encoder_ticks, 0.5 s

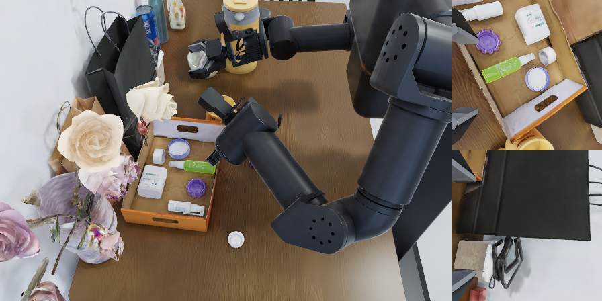R joints 19 -10 0 -107 -7 11 5, 471 -242 168, 96 12 -25, 13 -99 2, 107. L joints -18 32 -49 -115 81 62 58, 347 50 110, 43 -20 -88, -49 -87 -4, 86. Camera 275 698 950, 5 -61 -79, -100 -7 -1
2267,1931,2052,826,1965,2172,2102,107,1842,2415,1491,738,2966,2749,2708,86

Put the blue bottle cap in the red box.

2267,1931,2052,826,1965,2172,2102,107,1888,2407,1453,684,2984,2811,2741,81
